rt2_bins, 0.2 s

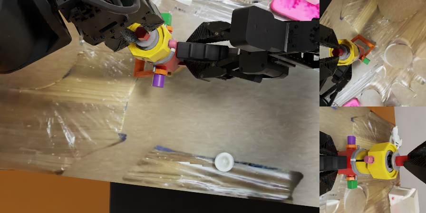R 302 -45 70, 7 86 -51, 99 -10 -2, 26. L 306 -1 205, -1 1 -100, 49 -87 -2, 16. Camera 146 -210 901, 8 25 -96, 2 -97 -25

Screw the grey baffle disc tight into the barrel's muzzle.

0 128 128 128 128 128 128 255 128 128 129 128 128 88 255
